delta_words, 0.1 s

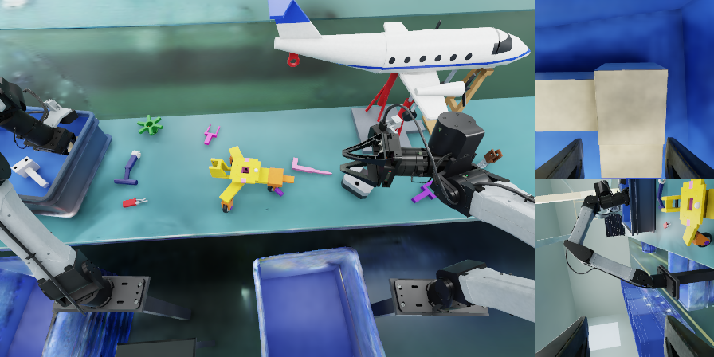R 162 480 314, -99 12 12, 11 99 -8, 48. L -580 660 470, 12 98 16, 97 -8 -23, 52. Camera 714, -1 87 49, 100 1 0

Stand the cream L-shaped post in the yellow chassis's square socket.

R tipaway 0 open 1 L right 6 down 14 near 5 tipnear 1 tipright 1 close 1
